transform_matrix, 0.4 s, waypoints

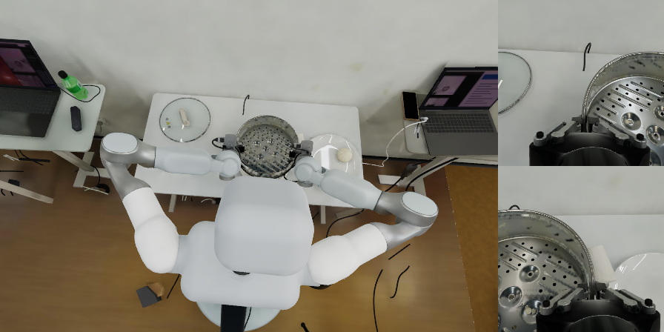R 513 -204 213, 65 -1 -76, 0 -100 1, 10. L 516 80 217, 65 -1 -76, 1 -100 2, 10. Camera -18 -8 1359, 35 2 -94, 8 -100 1
right matrix: 0.758 0.001 0.652 0.513 0.009 -1.000 -0.009 -0.204 0.652 0.012 -0.758 0.213; gripper: 0.010
left matrix: 0.757 0.013 0.653 0.516 0.022 -1.000 -0.006 0.080 0.653 0.019 -0.757 0.217; gripper: 0.010

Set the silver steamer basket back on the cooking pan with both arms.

right matrix: 0.764 0.002 0.645 0.512 0.009 -1.000 -0.008 -0.204 0.645 0.012 -0.764 0.230; gripper: 0.000
left matrix: 0.769 0.009 0.639 0.511 0.017 -1.000 -0.005 0.081 0.639 0.015 -0.769 0.228; gripper: 0.000
